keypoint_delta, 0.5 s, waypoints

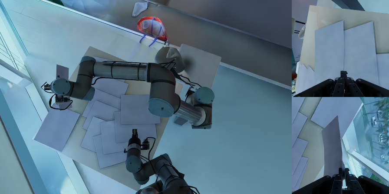R -526 1089 370, -48 84 27, -88 -44 -18, 9. L -70 1289 138, -1 76 65, 1 65 -76, 0. Camera 1373, 0 96 27, 100 0 0

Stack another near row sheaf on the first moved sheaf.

R424560311430456495457451515 L500500500500497503500503496
